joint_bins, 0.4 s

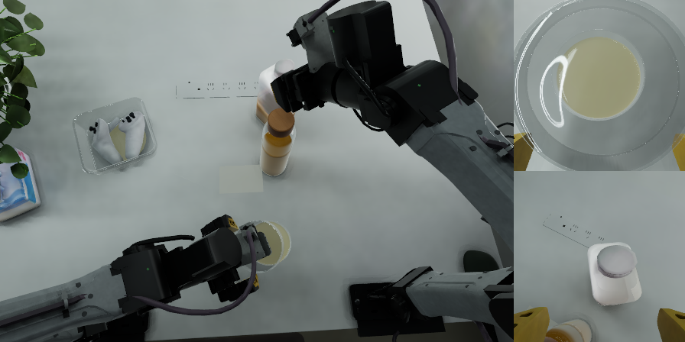R joints 29 89 85 -40 1 0, 385 -98 262, 64 35 -69, 48 -88 0, 70. L joints -71 73 35 -17 0 -1, 106 15 74, 20 -55 -81, -94 -34 0, 93. Camera 47 5 719, 34 -4 -94, -5 -100 3

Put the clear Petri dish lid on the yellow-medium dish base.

128 128 128 128 128 128 191 128 132 129 130 128 128 236
